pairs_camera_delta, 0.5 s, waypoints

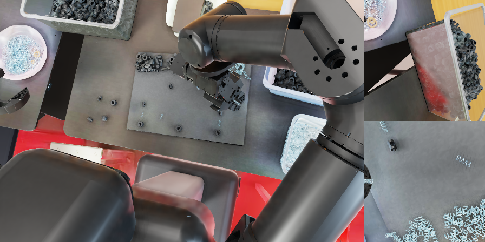R 150 -51 793, 44 19 88, 53 -84 -8, 5. L -457 -122 823, 55 -63 55, 82 55 -18, 94. Camera 850, -16 -10 -98

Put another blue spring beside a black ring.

R: position x=-58 y=+26 z=+6 rotation rx=+5.5 ry=-0.3 rz=+31.9 grip=-5
